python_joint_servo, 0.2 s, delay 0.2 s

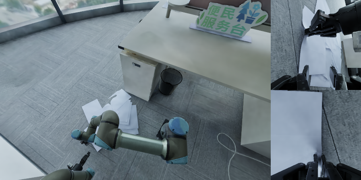R joints 113 -4 58 -144 -91 37, 633 115 34, -1 -1 -100, 23 97 -1, 9. L joints 90 0 96 -207 -150 169, 516 204 109, 17 -86 -47, -10 -49 86, 45. Camera 114 -1 1365, 30 -43 -85, -83 -56 0
right.servo_j([1.977, -0.068, 1.011, -2.508, -1.580, 0.650])
right.gripper.move(0.009)
left.servo_j([1.571, 0.007, 1.676, -3.606, -2.613, 2.956])
left.gripper.move(0.045)

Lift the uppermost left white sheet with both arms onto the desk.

right.servo_j([1.972, -0.137, 1.076, -2.510, -1.580, 0.645])
right.gripper.move(0.001)
left.servo_j([1.551, 0.027, 1.654, -3.631, -2.608, 2.923])
